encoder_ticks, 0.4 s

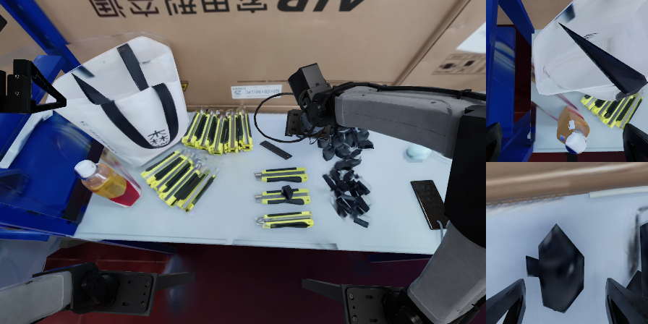R joints 25 118 79 -30 14 29, 433 -148 31, 42 -6 -90, -11 -99 2, 65. L joints 13 78 97 -83 7 11, 280 353 308, 45 -2 -89, 0 -100 2, 98. Camera 65 0 556, 44 4 -90, 5 -100 -2
2336,3395,2951,1712,2203,2377,65,2193,2934,3153,1102,2122,2173,98

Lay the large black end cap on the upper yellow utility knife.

2333,3421,2945,1768,2192,2358,65,2193,2934,3153,1102,2122,2173,98
